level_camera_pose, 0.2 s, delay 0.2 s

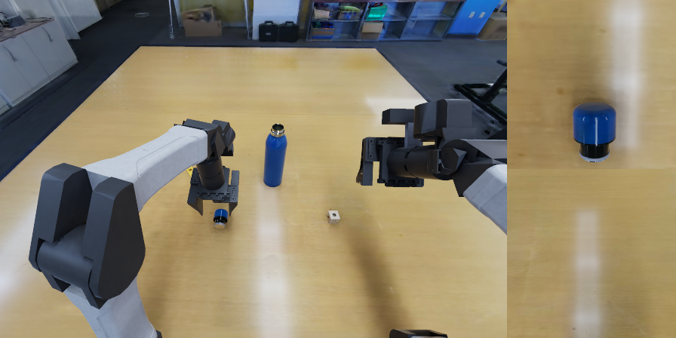R 293 405 345, -1 71 71, 100 2 0, 74. L -99 517 327, -1 99 13, 100 1 -1, 73. Camera 617, 0 73 69, 100 -1 0
R573601336499571571600502500074 L475629332499599513600501499073

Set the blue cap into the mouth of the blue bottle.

L476641339500599513600500500073
